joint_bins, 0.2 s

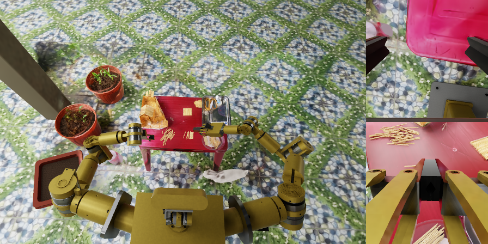R joints -44 49 44 -91 72 55 -19, 521 -90 89, 30 68 -67, 91 -41 0, 0. L joints 26 74 -24 -98 -53 112 -89, 446 264 45, 21 8 -98, 12 -99 -5, 91. Camera -87 -4 1323, 47 0 -88, 3 -100 2

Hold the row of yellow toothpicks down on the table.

128 128 128 128 128 128 128 1 120 154 165 146 152 106 111 255
